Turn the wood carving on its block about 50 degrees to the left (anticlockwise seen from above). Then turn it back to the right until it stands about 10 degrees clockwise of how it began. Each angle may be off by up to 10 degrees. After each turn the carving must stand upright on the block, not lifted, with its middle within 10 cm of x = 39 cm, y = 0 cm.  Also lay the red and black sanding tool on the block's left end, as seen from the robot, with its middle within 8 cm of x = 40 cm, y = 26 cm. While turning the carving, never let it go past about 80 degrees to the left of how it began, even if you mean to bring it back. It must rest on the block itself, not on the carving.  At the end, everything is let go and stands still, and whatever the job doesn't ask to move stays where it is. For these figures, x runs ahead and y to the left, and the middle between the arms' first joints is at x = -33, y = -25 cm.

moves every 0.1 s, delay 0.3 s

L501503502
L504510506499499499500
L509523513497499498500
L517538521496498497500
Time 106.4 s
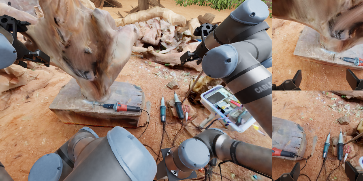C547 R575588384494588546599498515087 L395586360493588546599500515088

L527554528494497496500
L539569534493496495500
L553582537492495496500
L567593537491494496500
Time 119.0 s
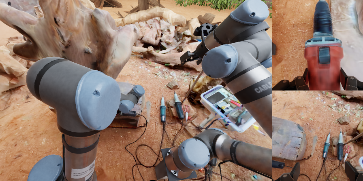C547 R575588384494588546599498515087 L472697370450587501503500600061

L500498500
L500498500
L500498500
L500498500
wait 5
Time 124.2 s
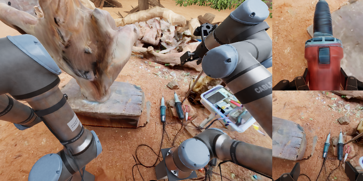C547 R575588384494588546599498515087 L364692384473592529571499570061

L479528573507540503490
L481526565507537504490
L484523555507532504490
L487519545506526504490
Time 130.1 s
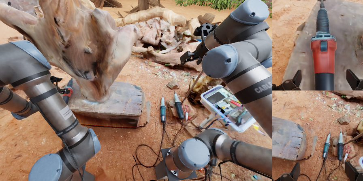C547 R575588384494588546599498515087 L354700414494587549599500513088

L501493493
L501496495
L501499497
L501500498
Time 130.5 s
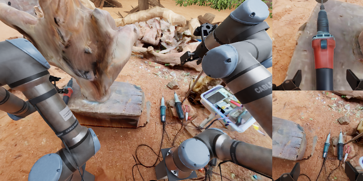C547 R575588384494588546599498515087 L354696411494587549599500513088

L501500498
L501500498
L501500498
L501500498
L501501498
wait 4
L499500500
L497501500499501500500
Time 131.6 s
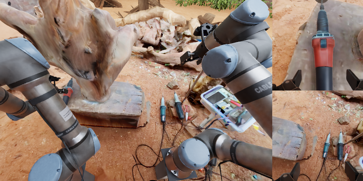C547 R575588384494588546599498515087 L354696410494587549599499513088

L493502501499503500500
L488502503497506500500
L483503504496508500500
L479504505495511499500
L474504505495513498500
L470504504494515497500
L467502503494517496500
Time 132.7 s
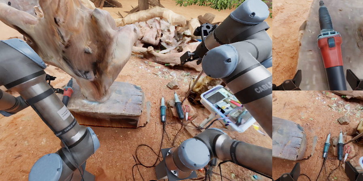C547 R575588384494588546599498515087 L344697411504590542600497496088

L459484494498525492500
L459479492500526491500
L459474489501526490500
L460469486503526489500
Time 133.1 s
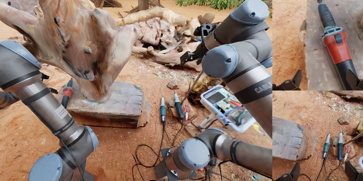C547 R575588384494588546599498515087 L334696411516592536597492477088

L462463484505526488500
L464458482507525488500
L466453480509524487500
L468448478511523487500
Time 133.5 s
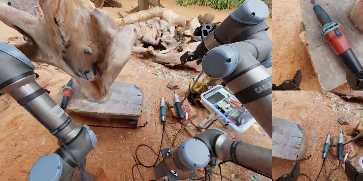C547 R575588384494588546599498515087 L325689408532589532588484456088

L470444476513522487500
L473441475514521487500
L475438474516519488500
L478437474516517488500
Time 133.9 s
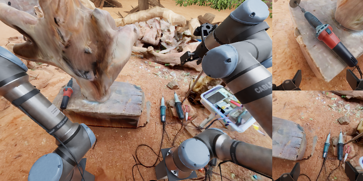C547 R575588384494588546599498515087 L317678403547583530576479438088

L480436474517515489500
L483436475518513490500
L485437476518512490500
L487439477518510491500
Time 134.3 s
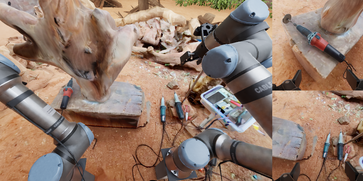C547 R575588384494588546599498515087 L310661396562572532561482423088

L489443478517509492500
L491447480516507493500
L492452482514506494500
L494458485513505495500
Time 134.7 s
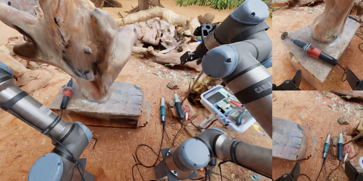C547 R575588384494588546599498515087 L307646390570562536553489416088

L495464487511504496500
L496472490509503497500
L497480493506502498500
L498488496504501498500
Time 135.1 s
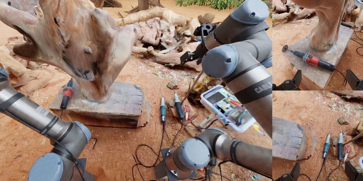C547 R575588384494588546599498515087 L306636386574555539549496413088

L498493498
L499497499
hold
hold
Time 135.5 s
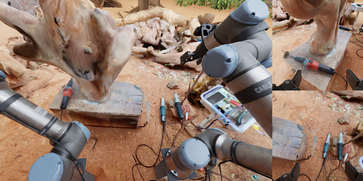C547 R575588384494588546599498515087 L306632385575552540547500412088

hold
R498501503
R491503511502499499500
R480507523505498498500
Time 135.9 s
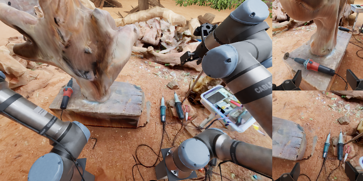C547 R575588384494588546599498515087 L305631384576551541547500412088

R466512536508497497500
R451517547511496497500
R434522555515495497500
R418525558518494497500
R404528555520494498500
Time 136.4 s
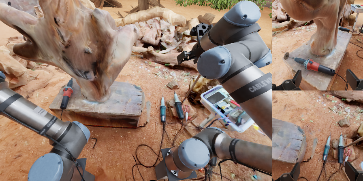C547 R568590392495586551598495517087 L305631384576551541547500412088

R392529548522493500500
R384530537523493502500
R379529524524493505500
R380528510524493507500
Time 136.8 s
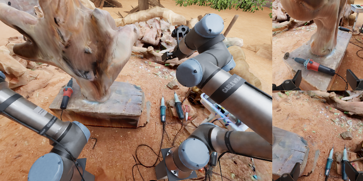C547 R550595404494578562597491521087 L305631384576551541547500412088

R385526496523494509500
R393524484521494511500
R405521475519494512500
R418518470516495512500
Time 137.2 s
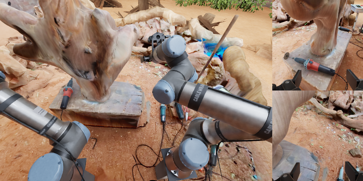C547 R521602410487564576596490524087 L305631384576551541547500412088

R433515469514495511500
R449512472511496510500
R464508478508497508500
R478505485505498505500
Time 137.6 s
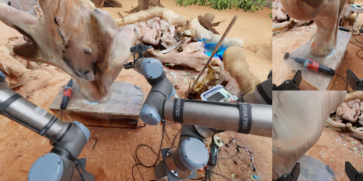C547 R498607404478550584596496528087 L305631384576551541547500412088

R488503491502499503500
R494502495
R497501498
R498501499
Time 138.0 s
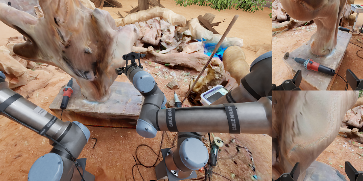C547 R490609399473543586595500530087 L305631384576551541547500412088

hold
hold
R499501501500500500460 L502496505
R498500503500500500460 L504493509
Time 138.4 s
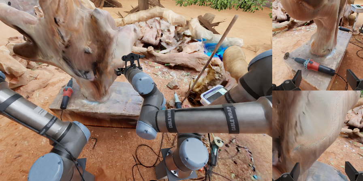C547 R490609399473543586595500530087 L305631384576551541547500412088

R498500504501500500460 L505489513
R498499506 L507486517
R498499507500500500460 L507485518
R498499507500500500460 L508485519
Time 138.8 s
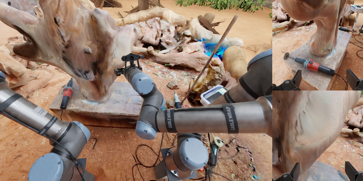C547 R489610399473543586595500530082 L306631385576551541547500412088

R498499506500500500460 L507487517
R498500506500500500460 L507487517
R498500506500500500460 L507487517500499500500
R498500506500500500464 L507487518
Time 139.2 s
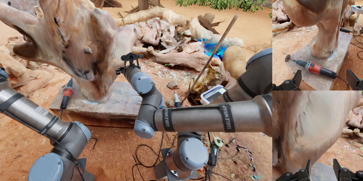C547 R489610400473543586595500530041 L308626390576551541547500412088

R498499507500500500481 L508487518
R498499507500500500492 L508486519
R498499507500500500493 L508485519
R498499507 L508485519
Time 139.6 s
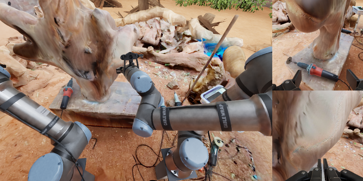C547 R488610402473543586595500530007 L309624393575551541548500412088

R498499507 L508485519
R498500507 L508486519500499499500
R498500507 L508486519
R498500506 L508486519
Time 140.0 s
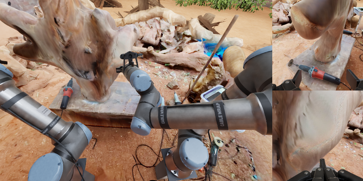C547 R487610403473543586595500530000 L311619398575552541548500412088

R498499506 L508486519
R498499506 L508487519
R498499507 L508487519
R498499507 L509487519
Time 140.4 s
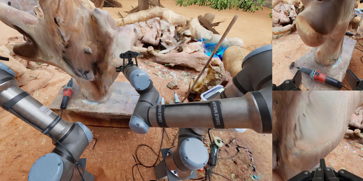C547 R487610405473543586595500530000 L313616402575551542549500413088

R498499507 L510488518
R498499507 L511488518
R498500507 L512488518501499499500
R498500507 L512488518
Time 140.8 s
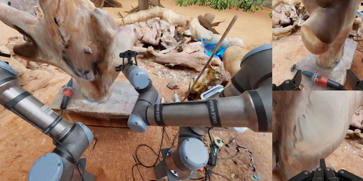C547 R486610406473543586595500530000 L315613406575551542549500413088

R498500507 L512488519
R498499507 L512488517
R498499507 L515490515
R498499507 L518494512
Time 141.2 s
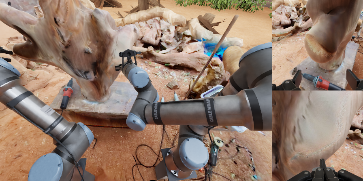C547 R486610407473543586595500530000 L318610411575550543550500413088

R498499507 L520496511
R498499507 L522499509
R498500507 L523499509
R497500507 L524500508
